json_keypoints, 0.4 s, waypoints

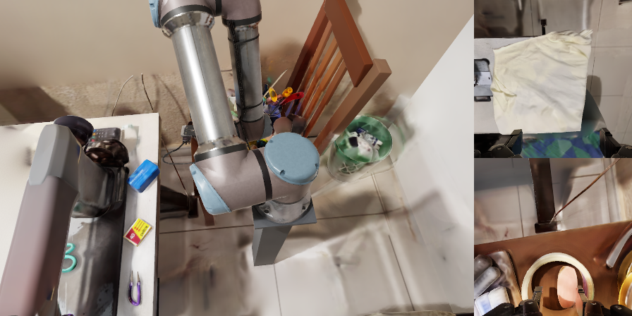R 191 -587 -263, 0 0 -100, -15 -99 0, 40. L 376 337 413, 46 1 -89, 2 100 3, 87. Camera 142 14 765, -4 -49 -87, -99 10 -1
{"right": {"points": [190.8, -586.0, -143.5, 195.8, -556.6, -263.6, 186.9, -616.4, -263.4]}, "left": {"points": [320.6, 335.9, 519.8, 377.0, 390.9, 414.6, 374.7, 283.9, 411.9]}}

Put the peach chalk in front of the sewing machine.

{"right": {"points": [192.1, -585.3, -169.2, 197.1, -555.7, -289.2, 188.2, -615.6, -289.1]}}
